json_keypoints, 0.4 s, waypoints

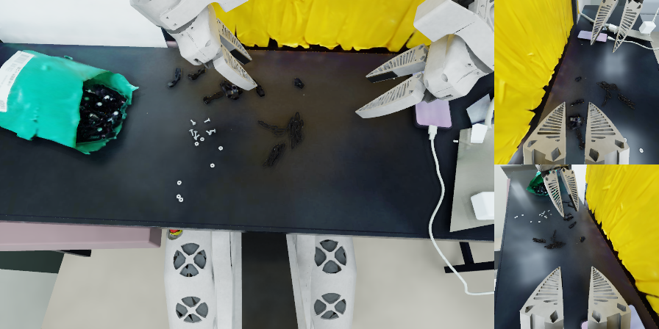R 554 -196 70, 19 46 -87, 92 -38 0, 69. L 617 25 62, 7 -50 -86, -99 -14 0, 51. Camera 236 29 549, 37 0 -93, -3 -100 -1
{"right": {"points": [530.7, -251.3, 173.7, 512.6, -179.0, 69.6, 595.0, -213.2, 69.7]}, "left": {"points": [608.7, 84.4, 165.5, 582.1, 19.6, 61.8, 652.5, 29.5, 61.9]}}

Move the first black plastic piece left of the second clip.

{"right": {"points": [530.5, -251.1, 173.5, 512.4, -178.9, 69.5, 594.6, -213.0, 69.6]}, "left": {"points": [605.1, 113.0, 137.6, 577.6, 48.2, 33.8, 650.2, 58.9, 33.8]}}
